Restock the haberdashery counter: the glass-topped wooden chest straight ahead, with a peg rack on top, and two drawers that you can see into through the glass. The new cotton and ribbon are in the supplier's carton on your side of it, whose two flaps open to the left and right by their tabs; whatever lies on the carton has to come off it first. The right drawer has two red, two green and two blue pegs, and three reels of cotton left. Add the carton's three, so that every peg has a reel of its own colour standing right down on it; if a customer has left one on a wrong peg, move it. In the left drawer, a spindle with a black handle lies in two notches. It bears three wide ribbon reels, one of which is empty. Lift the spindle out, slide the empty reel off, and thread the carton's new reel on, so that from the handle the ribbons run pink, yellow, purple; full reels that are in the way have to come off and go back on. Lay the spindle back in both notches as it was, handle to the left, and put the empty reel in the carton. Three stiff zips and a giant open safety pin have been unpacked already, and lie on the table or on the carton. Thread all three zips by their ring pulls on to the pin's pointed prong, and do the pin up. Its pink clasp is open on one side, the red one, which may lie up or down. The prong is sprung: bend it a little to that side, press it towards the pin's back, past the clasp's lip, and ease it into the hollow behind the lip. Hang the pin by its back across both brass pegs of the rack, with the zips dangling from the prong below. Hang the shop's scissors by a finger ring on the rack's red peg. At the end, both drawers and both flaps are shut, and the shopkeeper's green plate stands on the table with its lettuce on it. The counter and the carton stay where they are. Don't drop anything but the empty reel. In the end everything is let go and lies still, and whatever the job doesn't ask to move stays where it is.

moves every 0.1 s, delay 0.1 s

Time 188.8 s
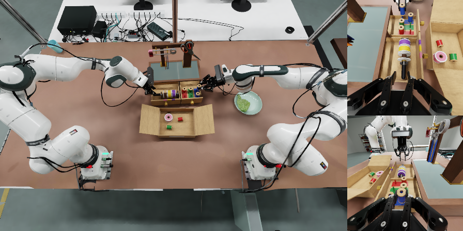C568 R536735397410543493493501600028e679654342 L459736388546589503508499400038e333632337

R494507500
R494507500
R495507500
R495507500
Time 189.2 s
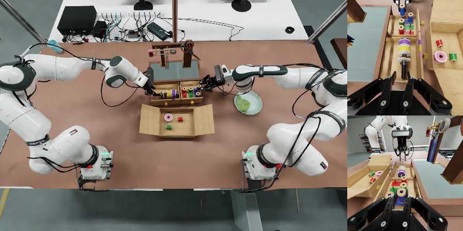C568 R536735398410543493493501600028e679655343 L459736388546589503508499400038e333632337

R495507500
R495507500
R496507500
R496507499
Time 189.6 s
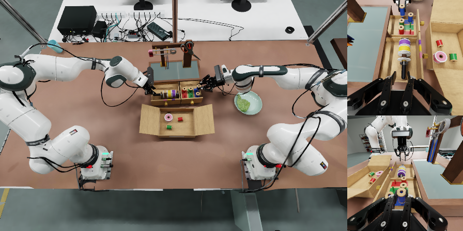C568 R536735398410542493493501600028e679656343 L459736388546589503508499400038e333632337

R497507499
R497507499
R497507499
R498507499
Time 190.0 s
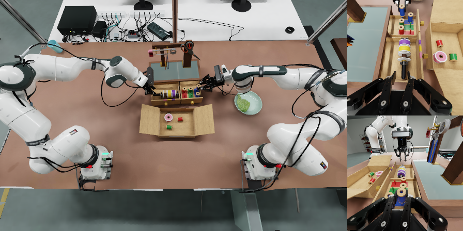C568 R535735398409542493492500600028e679656343 L459736388546589503508499400038e333632337

R498507499
R495503499501499499490
R492498500501499498490
R491497501
R492497501
R495497501
R499497501
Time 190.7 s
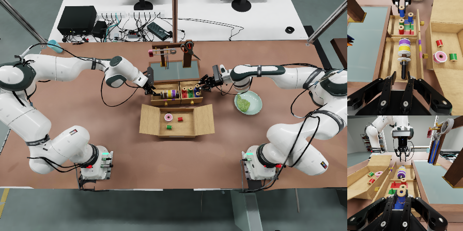C568 R533735398410542492491499600028e677656344 L459736388546589503508499400038e333632337

R501498501
R502498501
R502498500
R502498500
R501499500
R501499499
R501500499
R501501499
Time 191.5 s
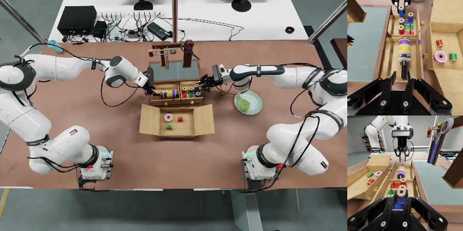C568 R532735398410542493492499600028e676656345 L459736388546589503508499400038e333632337

R501502499
R500503498
R500503498
R500504498
R500504498
R500504498
R500503498
R500503498
R500503498
R500503498
R500503498
R500503498
R500503498
R500503498
R500503498
R500499498499500498490
R500496498
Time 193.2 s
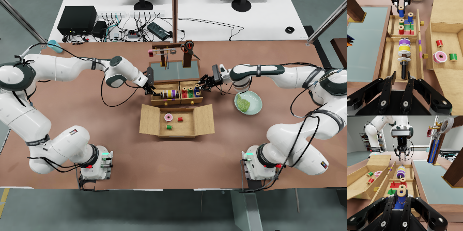C568 R533735398410543493492499600028e676655345 L459736388546589503508499400038e333632337

R501496498
R501496499
R502496499
R502496499
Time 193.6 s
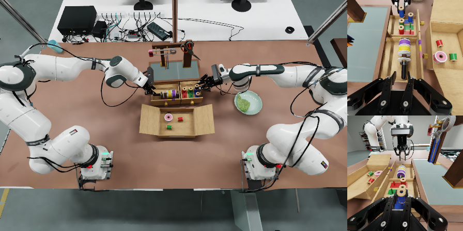C568 R532735398411545492491500600028e675654345 L459736388546589503508499400038e333632337

R502497499
R502497500
R502497500
R502497500
R502498500
R502499499
hold
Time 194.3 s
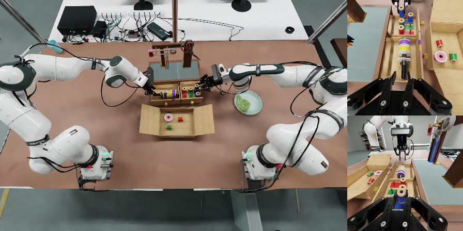C568 R532735398411545492492500600028e675653345 L459736388546589503508499400038e333632337

R502500499
R502501499
R502501499
R502502499
R502502499
R502502499
R502502499
R502502499
R502502499
R502502499
R501502499
R501502499
hold
R497498501
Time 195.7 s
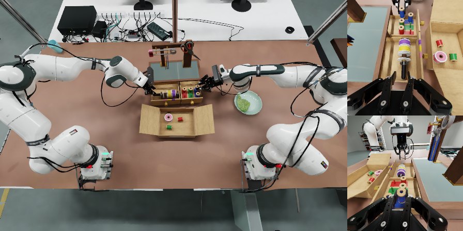C568 R533737398411545493492501600028e675654345 L459736388546589503508499400038e333632337

R497498501
R497498501
R497498501
R497498501
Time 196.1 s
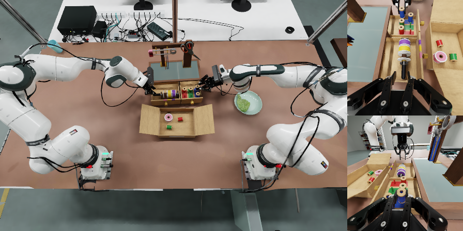C568 R533737398411545492492500600028e675654345 L459736388546589503508499400038e333632337

R497498501
R497498501
R497498501
R497498501
R497498501
R498498501
R498499501
hold
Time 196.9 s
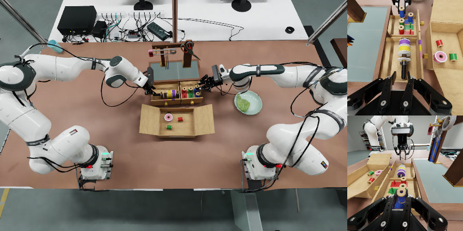C568 R533736398411545492492500600028e675654345 L459736388546589503508499400038e333632337

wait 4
R499503501
R499506501
R499513501
R499519501
R500521501
R499520501
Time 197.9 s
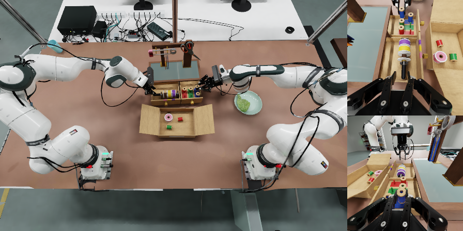C568 R533737398411544492492500600028e676655345 L459736388546589503508499400038e333632337

R499515501
R499511501
R499508501
R499507501
